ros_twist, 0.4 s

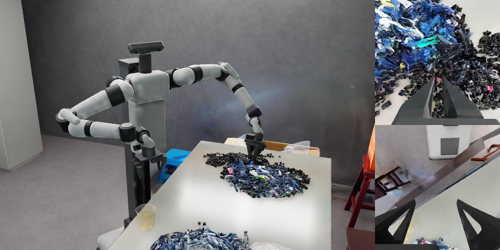R 346 -176 81, -3 4 -100, 4 100 4, 89. L 413 359 23, 26 -57 -78, -92 -39 -2, 16. Base. Camera 1565 -864 806, -76 55 -34, 59 81 0

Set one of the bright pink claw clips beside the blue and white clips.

right_twist: {linear: {x: 0.000, y: 0.000, z: 0.000}, angular: {x: 0.00, y: 0.00, z: 0.00}}
right_gripper: {position: 0.089}
left_twist: {linear: {x: -0.004, y: -0.003, z: -0.002}, angular: {x: -0.01, y: 0.01, z: -0.01}}
left_gripper: {position: 0.009}
cmd_vel: {linear: {x: 0.000, y: 0.000}, angular: {z: 0.000}}
